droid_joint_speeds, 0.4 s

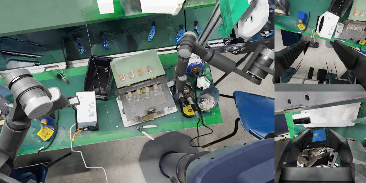R joints -44 90 44 -68 47 110 -33, 382 -75 47, -28 8 -96, 95 -14 -29, 49. L joints -14 48 139 98 63 138 -73, 416 415 403, -4 1 -100, -1 -100 -1, 74. Camera 183 230 1226, 24 -10 -97, -38 -92 0

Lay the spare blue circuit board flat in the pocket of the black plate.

[-0.01, 0.00, 0.00, 0.00, 0.00, -0.01, 0.00, 0.41, 0.00, 0.00, 0.00, 0.00, 0.00, 0.00, 0.00, 0.01]
